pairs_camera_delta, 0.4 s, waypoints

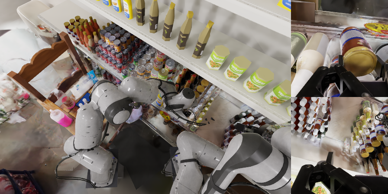R 430 135 628, 19 5 98, -94 -28 20, 89. L 251 119 1139, 5 41 91, -82 -51 28, 57. Camera 1275, 1 -48 -88

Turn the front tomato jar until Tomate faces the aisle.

R: position x=+1 y=+0 z=+0 rotation rx=+0.1 ry=+0.0 rz=+0.1 | L: position x=+0 y=-3 z=-1 rotation rx=+0.8 ry=+0.0 rz=+0.2 grip=+14
